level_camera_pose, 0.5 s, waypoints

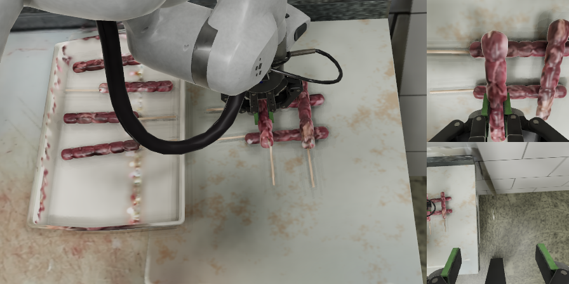R 341 306 339, 2 88 48, 100 1 -6, 91. L -11 795 500, 1 100 -2, 100 -1 4, 19. Camera 856, -11 86 49, 99 12 0
R585576335502588548600501494091 L497699375501600498600499504019

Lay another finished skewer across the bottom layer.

L498703377500600499600500503000
